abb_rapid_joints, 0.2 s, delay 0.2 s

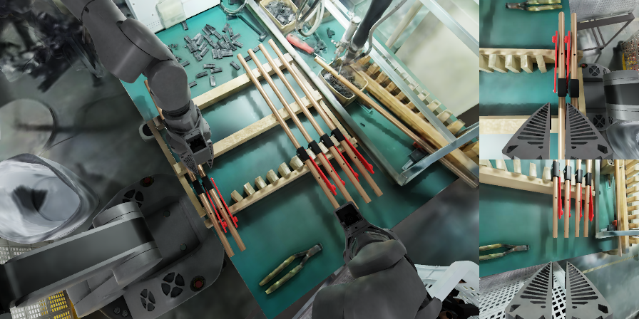R joints 67 -64 -130 -107 21 -37 46, 606 -340 171, 36 -1 -93, 93 -2 36, 26. L joints -31 47 93 -126 -51 68 -32, 373 26 82, -4 -27 -96, -100 2 4, 30. Camera 353 -215 850, 15 25 -96, 86 -51 0
T_ROB_R: MoveAbsJ [66.8,-63.8,-129.8,-106.8,20.6,-37.0,46.5], vmax, fine, tool0;
T_ROB_R: g_MoveTo 25.6;
T_ROB_L: MoveAbsJ [-31.0,47.2,92.7,-126.3,-51.4,67.9,-31.7], vmax, fine, tool0;
T_ROB_L: g_MoveTo 30.1;

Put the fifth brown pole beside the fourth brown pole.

T_ROB_R: g_MoveTo 26.6;
T_ROB_L: MoveAbsJ [-31.3,46.4,94.8,-125.4,-52.8,66.7,-29.3], vmax, fine, tool0;
T_ROB_L: g_MoveTo 31.7;
